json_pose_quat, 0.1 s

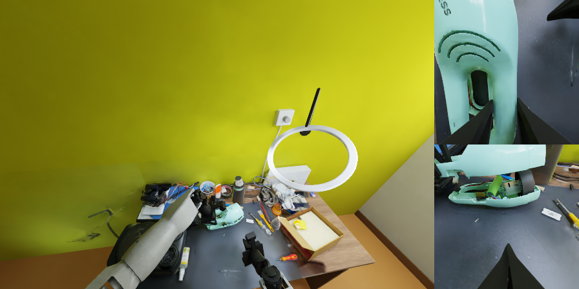R 466 -74 63, 81 31 -50, 36 -93 -1, 0. L 549 78 103, -7 -44 -89, -99 -6 11, 30. Base. Camera 150 59 870, 83 1 -56, 1 -100 0
{"right": {"position": [0.466, -0.074, 0.063], "rotation": [0.095, -0.853, -0.155, -0.490], "gripper": 0.000}, "left": {"position": [0.549, 0.078, 0.103], "rotation": [0.192, 0.717, -0.658, 0.125], "gripper": 0.030}, "base": [0.000, 0.000, 0.000]}

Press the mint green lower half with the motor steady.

{"right": {"position": [0.490, -0.063, 0.057], "rotation": [0.097, -0.851, -0.156, -0.493]}, "left": {"position": [0.565, 0.082, 0.100], "rotation": [0.198, 0.727, -0.644, 0.135], "gripper": 0.024}}
